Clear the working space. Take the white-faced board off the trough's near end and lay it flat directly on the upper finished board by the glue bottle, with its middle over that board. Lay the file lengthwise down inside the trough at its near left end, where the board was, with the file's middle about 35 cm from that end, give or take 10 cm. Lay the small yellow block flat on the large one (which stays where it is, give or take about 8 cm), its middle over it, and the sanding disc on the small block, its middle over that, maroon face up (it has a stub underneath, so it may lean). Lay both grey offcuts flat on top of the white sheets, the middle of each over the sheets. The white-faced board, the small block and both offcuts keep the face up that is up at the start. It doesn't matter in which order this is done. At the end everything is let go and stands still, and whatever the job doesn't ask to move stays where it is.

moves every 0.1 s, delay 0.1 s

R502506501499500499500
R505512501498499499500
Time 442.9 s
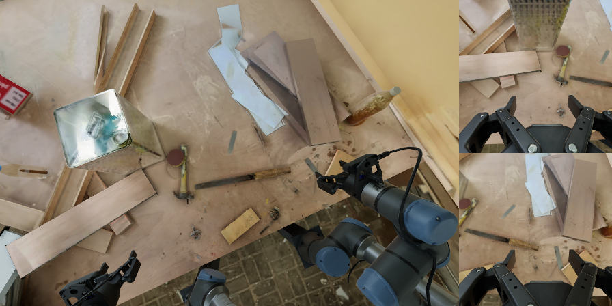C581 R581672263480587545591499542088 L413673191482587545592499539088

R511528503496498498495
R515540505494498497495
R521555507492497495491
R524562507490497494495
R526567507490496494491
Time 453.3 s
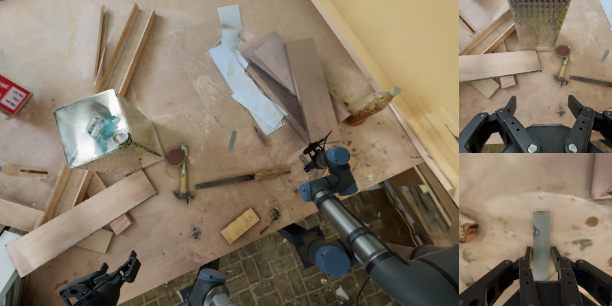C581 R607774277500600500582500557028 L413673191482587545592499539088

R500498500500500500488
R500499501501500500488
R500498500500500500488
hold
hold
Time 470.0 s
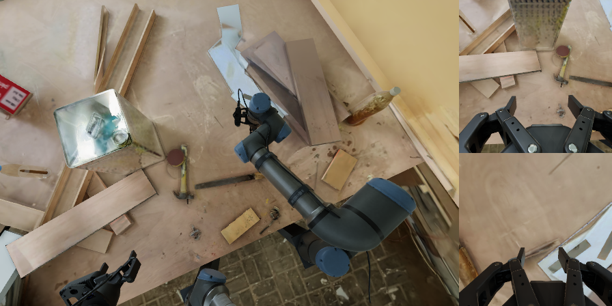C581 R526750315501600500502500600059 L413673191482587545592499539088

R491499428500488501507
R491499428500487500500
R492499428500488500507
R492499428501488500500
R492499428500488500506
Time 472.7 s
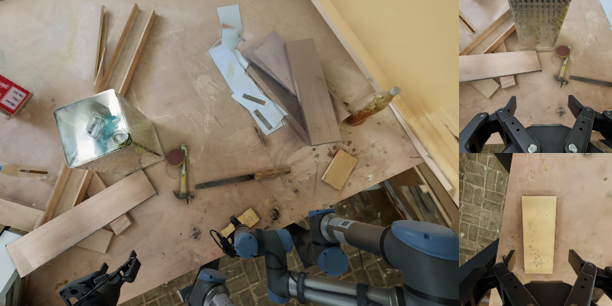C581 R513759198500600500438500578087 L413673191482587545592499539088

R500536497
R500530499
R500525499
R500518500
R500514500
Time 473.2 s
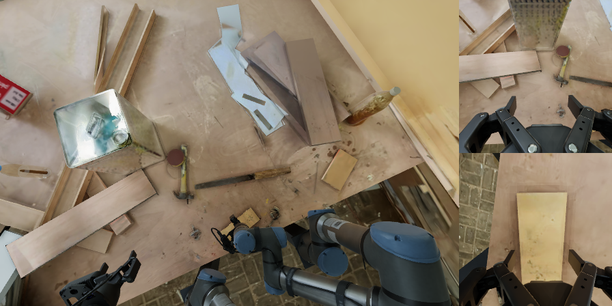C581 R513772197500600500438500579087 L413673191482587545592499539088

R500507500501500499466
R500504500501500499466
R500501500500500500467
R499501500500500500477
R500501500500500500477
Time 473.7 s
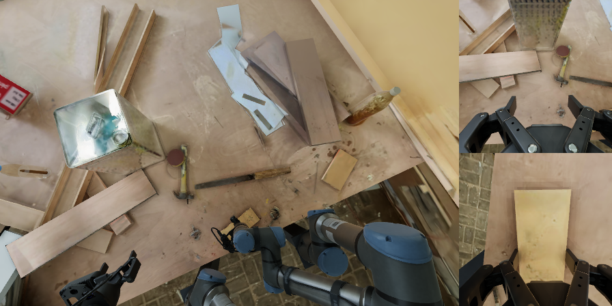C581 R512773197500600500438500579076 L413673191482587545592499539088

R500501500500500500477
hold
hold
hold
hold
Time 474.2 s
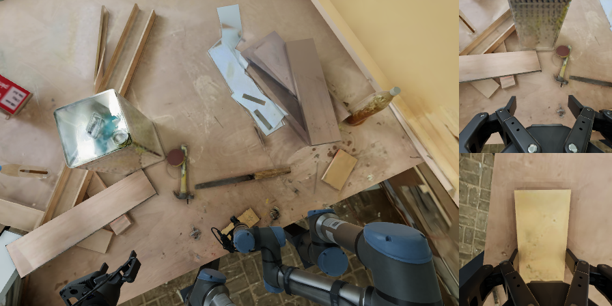C581 R512773197500600500438500579076 L413673191482587545592499539088

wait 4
R501494500
R501487500
R502469502
R502457505
R510454516500499500490
R518460526500498500490
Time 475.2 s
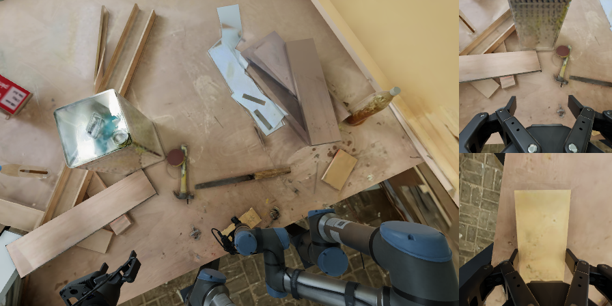C581 R514761199500600500438500579076 L413673191482587545592499539088

R530475541500497500490
R537485550500496501490
R544496557500496500490
R545498558500496500490
R546499558500496500490
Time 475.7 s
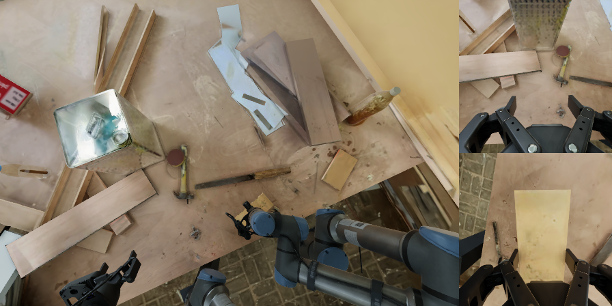C581 R531754221500600500434500575076 L413673191482587545592499539088

R547499557500496500490
R551499553500496500490
R553499551500496500490
R557498546500495500490
R560498543500495500490
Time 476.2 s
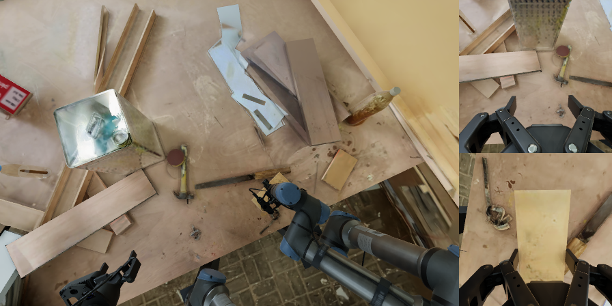C581 R555754245500600500429500570076 L413673191482587545592499539088

R563498536500496500490
R565498533501496500490
R568498526500496500490
R570498523500495500490
R571498517500496500490
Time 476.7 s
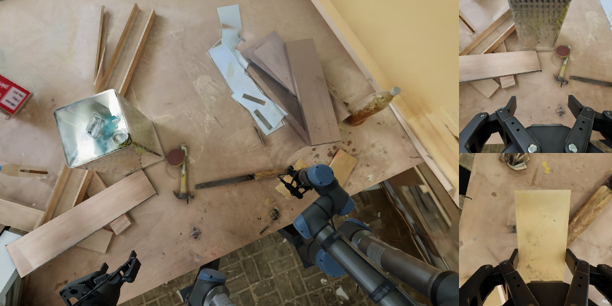C581 R586753259501600499424501565077 L413673191482587545592499539088

R571498515501496500490
R572498512501496500490
R573498511500496500490
R573498510500496500490
R573499510500496500490
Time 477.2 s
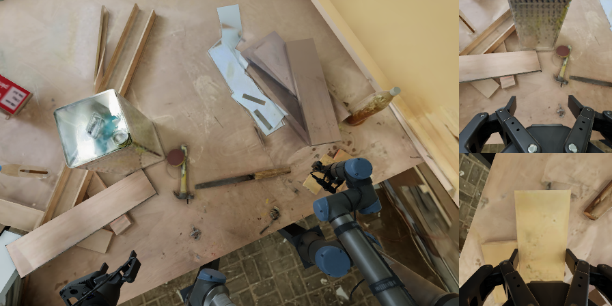C581 R616753264501600500420501561077 L413673191482587545592499539088

R568504510500496500490
R563510510500496500490
R544522507
R528530504
R511530502
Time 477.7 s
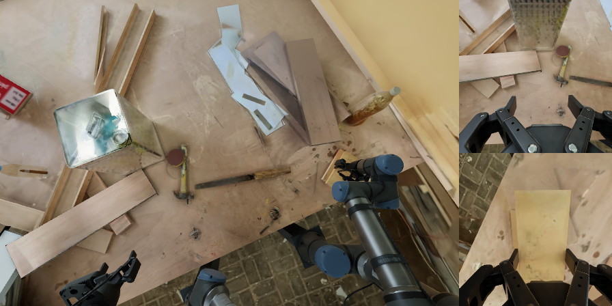C581 R643758267500600500417500556077 L413673191482587545592499539088

R505524500
R500517500
R500514500
R500508501500499500514
R500503500500499500512
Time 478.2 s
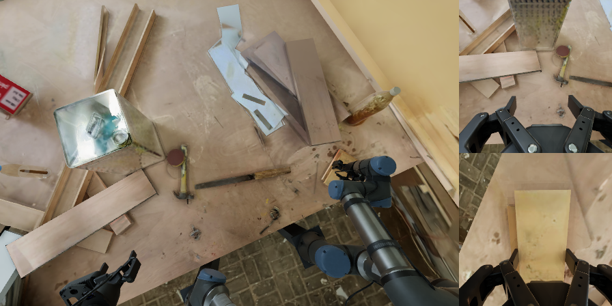C581 R645767267500600500417500556077 L413673191482587545592499539088

R500500500500500500512
R500500500500500500506
hold
hold
hold
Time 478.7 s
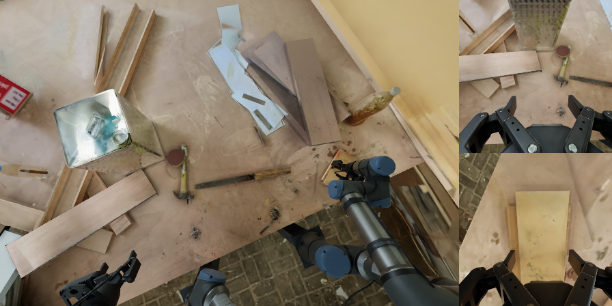C581 R645768267500600500417500556088 L413673191482587545592499539088

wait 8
R500493500
R500486500
R499467500
R498454500
R487447502501497501500
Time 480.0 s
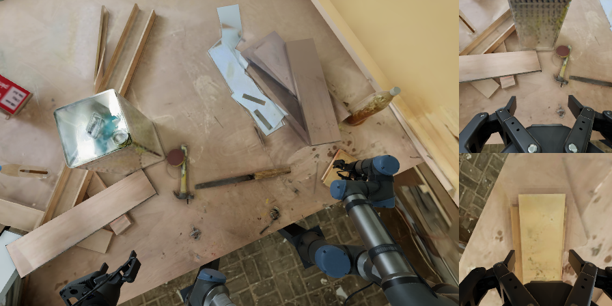C581 R644760267500600500417501555088 L413673191482587545592499539088

R475452503502493501500
R454468504503487502500
R440481505504484502500
R429495505504481502500
R426499506505480502500
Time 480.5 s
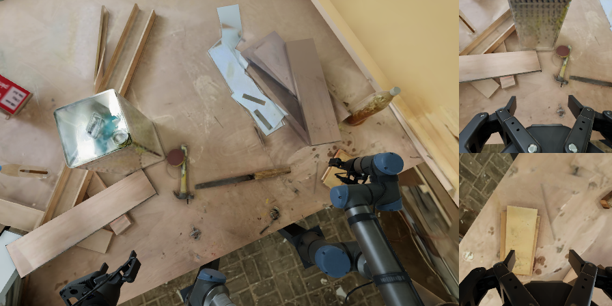C581 R627744269498600503409497541088 L413673191482587545592499539088

R424502506504479502500
R424502506504479503500
R424501505504479503500
R425502505504479503500
R424502505504480502500
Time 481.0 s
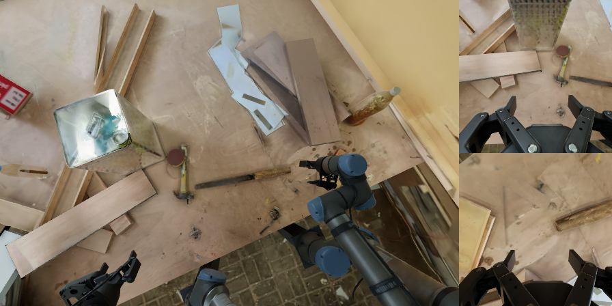C581 R589744273491599509401490505088 L413673191482587545592499539088

R425503505504480502500
R424502506505479502500
R424502506505479503500
R424501506505479503500
R424501506504480503500
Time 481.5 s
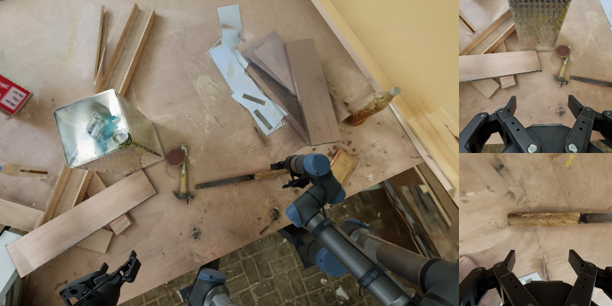C581 R554745276483598512405487472088 L413673191482587545592499539088

R424501506504479502500
R424502506504479502500
R424502506505479502500
R424502506504480503500
R424502505504480503500
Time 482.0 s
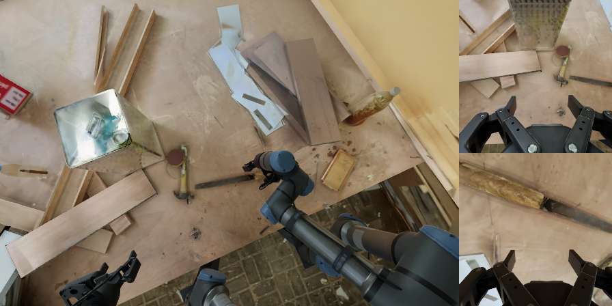C581 R520746279476596513419487442088 L413673191482587545592499539088

R423502505504479503500
R424502505505479502500
R424502505505479502500
R424501505504479502500
R424502505504479503500
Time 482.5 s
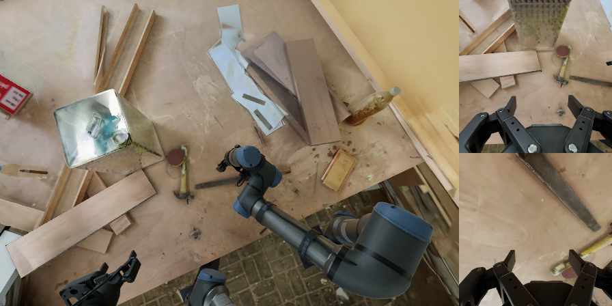C581 R485746282468594510443489418088 L413673191482587545592499539088

R425502505504479503500
R425503505505480502500
R424502505504480502500
R424503505504480502500
R425503505504479502500
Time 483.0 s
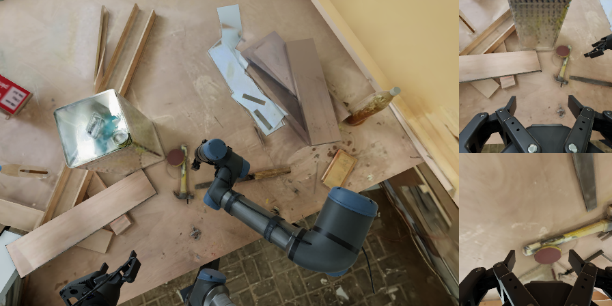C581 R450747285462592505473494404088 L413673191482587545592499539088

R425503505505479502500
R432503504504481502500
R439503503503483502500
R458503502502488501500
R471502501502492501500
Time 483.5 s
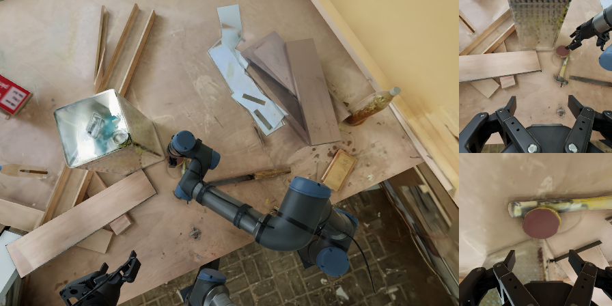C581 R420747287458591499502499400088 L413673191482587545592499539087

R488502500501497500500
R495502499
hold
hold
hold
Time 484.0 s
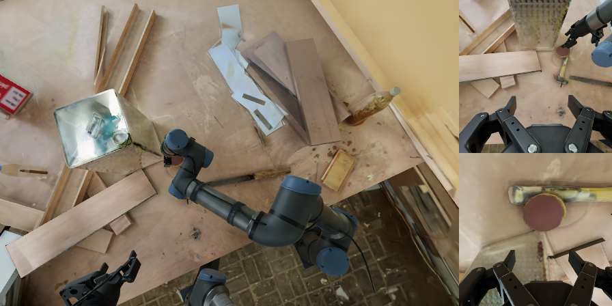C581 R417748287458591499504500400088 L413673191482587545592499539087

hold
R499508498
R497515497
R494529496
R493538495
R494541495
R495537497
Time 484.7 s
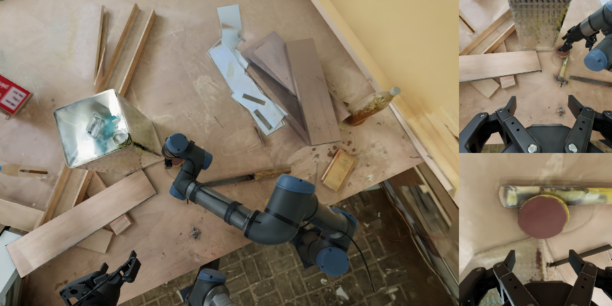C581 R415760286458591498504500400088 L413673191482587545592499539087

R497531499
R499528499
R504519499
R507513500
R506505501499500500465
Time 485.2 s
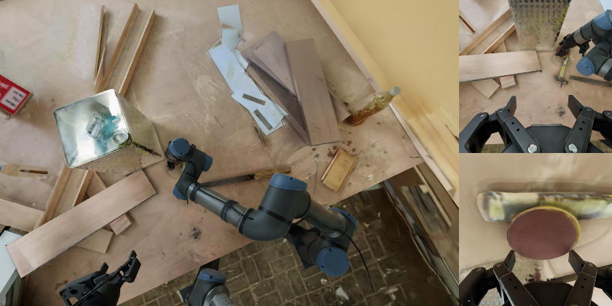C581 R415771285458591498504500400088 L413673191482587545592499539087

R504501502499500500465
R503500502499500500465
R502500502
R502501502
R502501501
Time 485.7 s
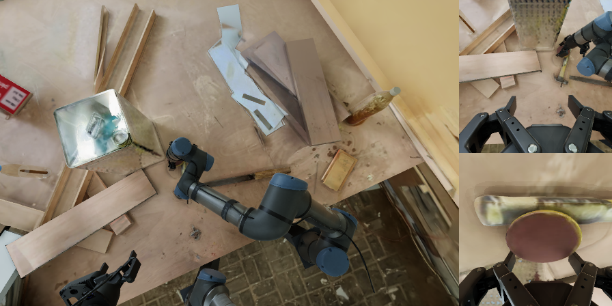C581 R416771285458591497505499400088 L413673191482587545592499539087

hold
hold
R502500501
R501500501
R501501501
R502500501
R501500501
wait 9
R502495501
R502489501
R504476501
R504466501
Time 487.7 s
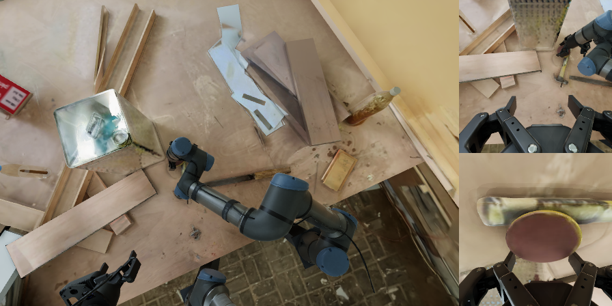C581 R417769285458591497505499400087 L413673191482587545592499539087

R510459502
R515460502
R515468502
R511477501
R505488501
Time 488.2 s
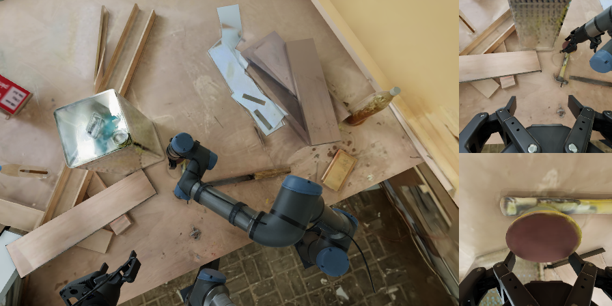C581 R421755285458591497504499400087 L413673191482587545592499539087

R502493500
R500497500
R500497500
R500497500
R500497501
R499498501
hold
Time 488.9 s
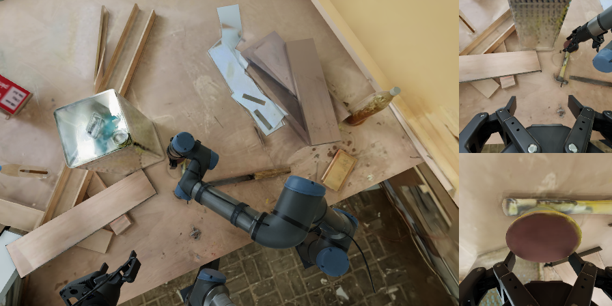C581 R423753285458591497505499400087 L413673191482587545592499539087

hold
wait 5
R507499499
R514497498
R533492495
R546488494501499500490
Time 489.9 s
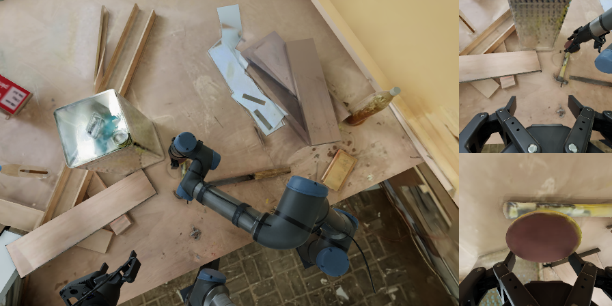C581 R427752285458591497505499400087 L413673191482587545592499539087

R564489491502496498490
R571491491502494497490
R576494490502492496490
R576495490502491496490
R576497489503490496490
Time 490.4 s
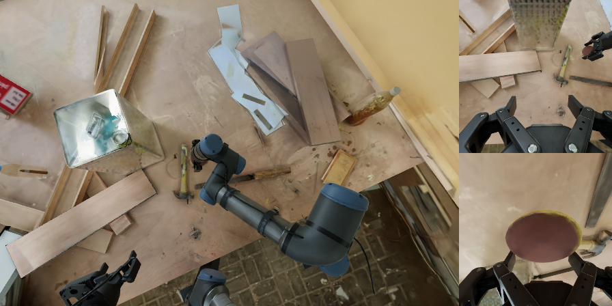C581 R459749281462593496514502401087 L413673191482587545592499539087

R577498489503490495490
R576498489503490495490
R576498490503490495490
R577498490503490496490
R577498490503490495490
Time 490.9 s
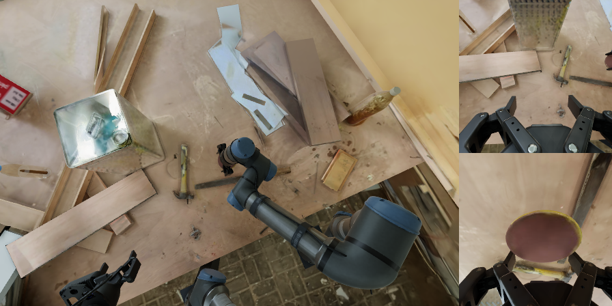C581 R493748276470595495530504405087 L413673191482587545592499539087

R577498489503490495490
R577498489503490495490
R577499489502490496490
R577498490502490495490
R576499490503490495490
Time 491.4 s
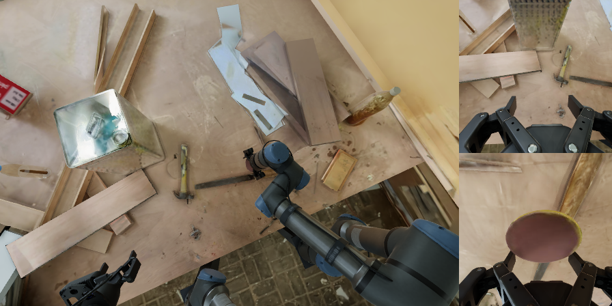C581 R528747271478597495545505411087 L413673191482587545592499539087

R577498489503490495490
R577499489503490495490
R577498489503490495490
R577499489503490495490
R577499489502490496490
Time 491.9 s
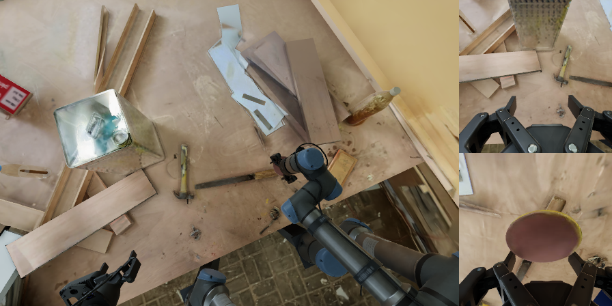C581 R563746266486599497559505420087 L413673191482587545592499539087

R577499489502490495490
R576499489503490495490
R576499489503490495490
R577500489503490496490
R577500489502490495490
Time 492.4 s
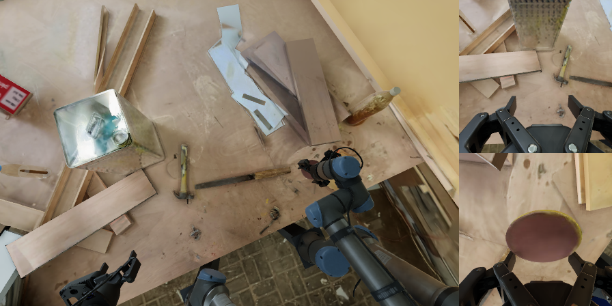C581 R598746261494600499572504430087 L413673191482587545592499539087

R577500489503490495490
R574502489502491495490
R573505489503491496490
R557520492502493496490
R544533493501494497490
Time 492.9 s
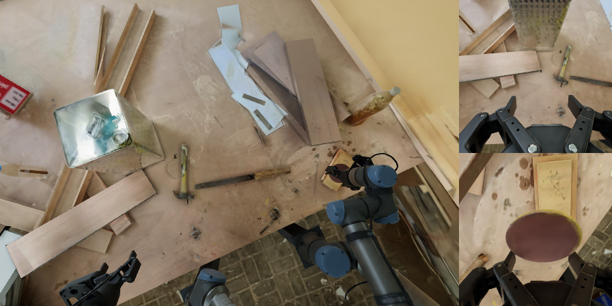C581 R631747257501600504581502442087 L413673191482587545592499539087

R522543496500497498490
R512541497
R502532498
R501522498
R500514499
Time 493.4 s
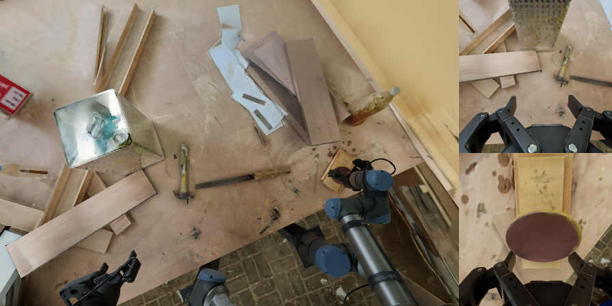C581 R637763256502600504583500444087 L413673191482587545592499539087

R500512499
R500507499500500500514
R500504499
hold
hold
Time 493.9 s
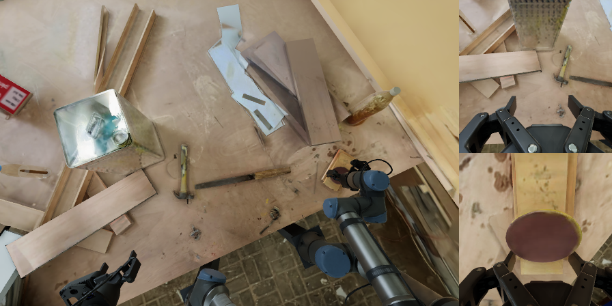C581 R637766256502600504583501444088 L413673191482587545592499539087

R500501498
R500501498
hold
hold
hold
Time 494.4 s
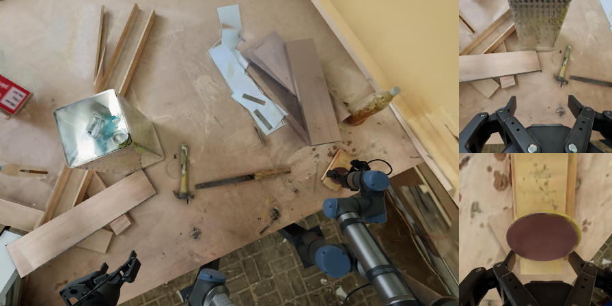C581 R637766256502600504583500444088 L413673191482587545592499539087

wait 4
R497497495 L495505500502498499500
R494494490 L491509499504495498500
R493481490 L477521498511488494495
R495472493 L468530497515483492495
R498451498 L455542495521477489490
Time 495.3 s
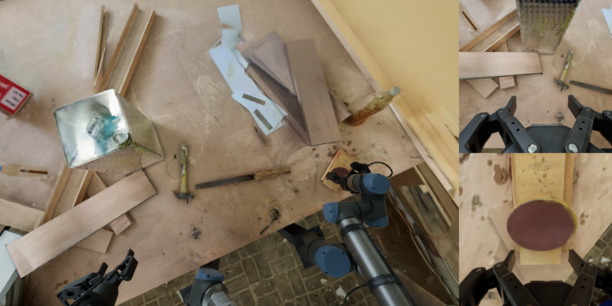C581 R635763253502600504583500444088 L408678191482584551588491547085

R501439499 L451546495522475489495
R512433493500503500500 L446549494524473487490
R523439484500506500500 L446549494524473487495
R540451472499510501500 L446550493525472487490
R550460465499513501500 L448549494524473487495
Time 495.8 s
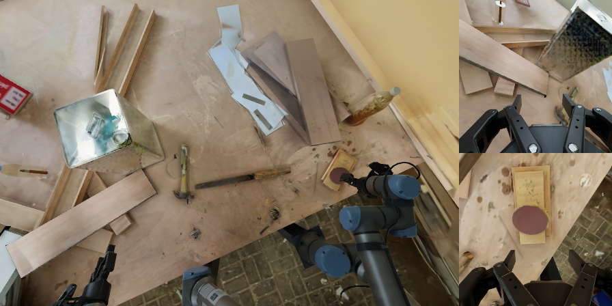C581 R640737248502600503580500440088 L384699189471567569559455567072

R558469460499515501500 L453545495522476488491
R558470459500515501500 L456541495520478489500
R559471459499515501500 L461537495518480491493
R558471458499515501500 L463535495517481491500
R553475463499514501500 L465535496516482491494
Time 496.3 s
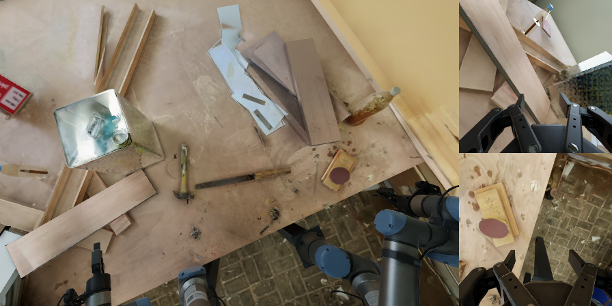C581 R668721228501600501562500422088 L362719186453547574521424562060

R548478466499512501500 L465535496516482491500
R534484477499508501500 L465542498515483491494
R523489484500505500500 L465547501514485492500
R510495494 L471550506510490494500
R504498498 L478548509506494497500
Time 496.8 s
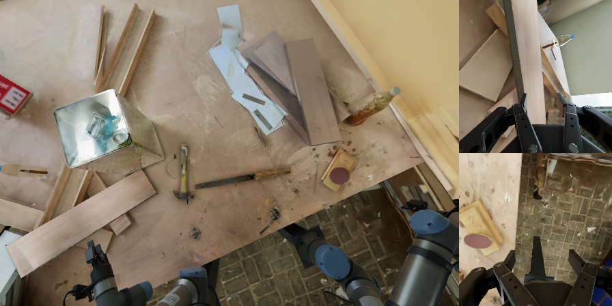C581 R683714217500600500552500415088 L346738186440538571497411545053

L488536508502497499500
L492525506
L497510503
L499505502
hold
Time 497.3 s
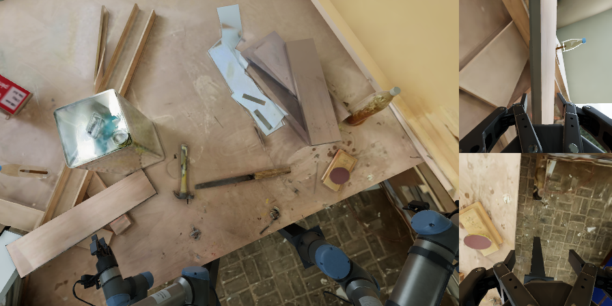C581 R683714217500600500552500415088 L342749189439537570495410543053

hold
hold
hold
L495502504
L491504509
L484507516500501499500
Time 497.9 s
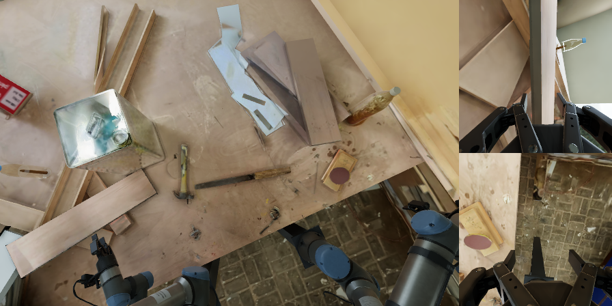C581 R683714217500600500552500415088 L341749190438537570495410543053

L482510519
L482509518
L486509515
L488507513
L489508514
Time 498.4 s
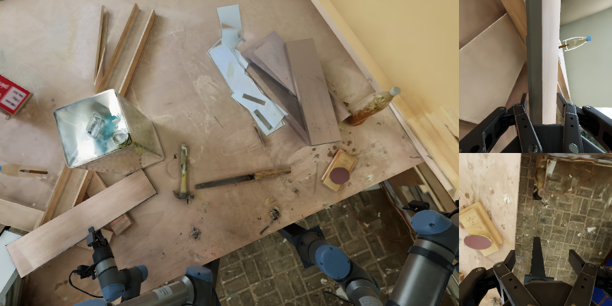C581 R683714217500600500552500415088 L334753198439538570495410543053

L490506512
L491506510
L494503505500500500460
L497502503500500500460
L500500500500500499460
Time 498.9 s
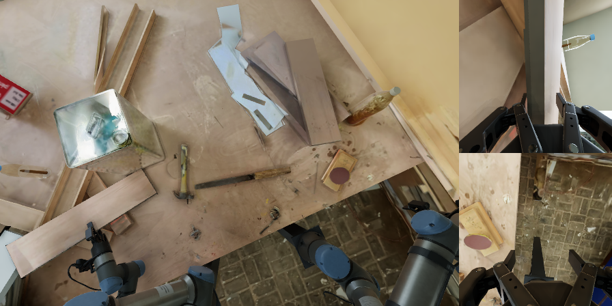C581 R683714217500600500552500415088 L331755201439537570495410543035

L500501500500500499465
L500501500500500499465
L500501500500500500465
hold
hold
